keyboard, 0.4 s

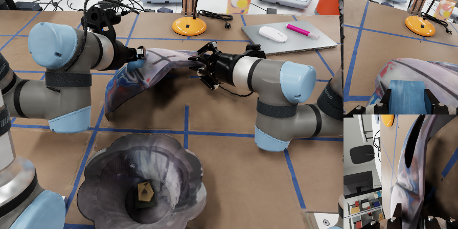R 60 394 572, -61 34 71, 13 93 -34, 22. L -108 384 584, 32 57 76, 94 -29 -17, 44. Camera 481, -1 73 68, 100 1 0

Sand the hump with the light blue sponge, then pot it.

R> x21 L> a2 s2 x40
